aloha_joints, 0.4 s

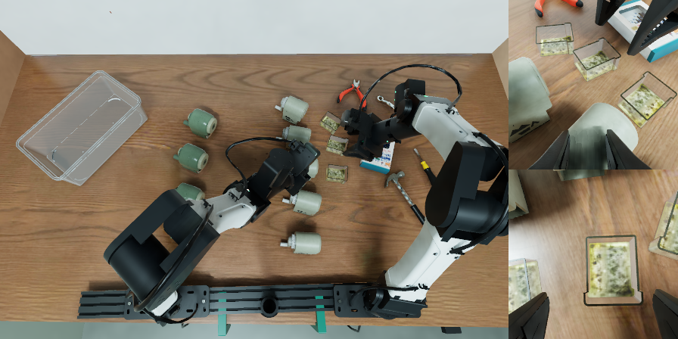R joints -9 120 83 -49 -32 -79, 406 -227 62, 15 52 -84, 95 -32 -3, 67. L joints -45 108 47 29 5 2, 338 -91 89, 57 -64 -52, -75 -66 0, 24. Camera 57 31 795, 35 1 -94, 0 -100 -1
[-0.786, 1.889, 0.825, 0.511, 0.079, 0.034, 0.26, -0.158, 2.098, 1.444, -0.863, -0.562, -1.385, 0.73]

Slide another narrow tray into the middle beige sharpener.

[-0.787, 1.915, 0.800, 0.483, 0.080, 0.033, 0.27, -0.186, 1.916, 1.241, -0.841, -0.601, -1.568, 0.79]
